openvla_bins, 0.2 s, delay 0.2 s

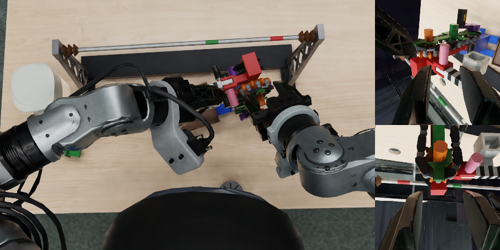R 106 -48 593, -24 -53 81, -94 32 -7, 38. L 35 -35 605, 70 -10 70, -65 32 69, 29. Camera 821, 0 -18 -98

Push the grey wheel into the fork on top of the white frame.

138 141 122 105 116 142 119 128 128 128 128 128 128 93
